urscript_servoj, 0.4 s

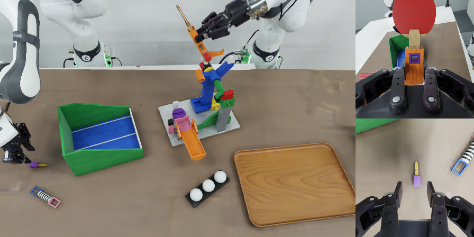R joints 7 15 -21 -115 16 127 -112, 587 -504 69, 1 13 -99, 100 1 1, 42. L joints -78 -48 18 -160 -59 172 92, 309 49 326, 27 -86 -43, -95 -18 -25, 31. Camera 1030 -45 896, -58 3 -82, 2 100 2
servoj([0.1304, 0.2590, -0.3665, -2.0017, 0.2819, 2.2223, -1.9489]) # right
rq_move(134) # right
servoj([-1.3530, -0.8454, 0.3089, -2.7910, -1.0286, 3.0037, 1.6030]) # left
rq_move(166) # left

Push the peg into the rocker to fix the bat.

servoj([0.1324, 0.3014, -0.3763, -1.9652, 0.2424, 2.2165, -1.9581]) # right
rq_move(135) # right
rq_move(255) # left
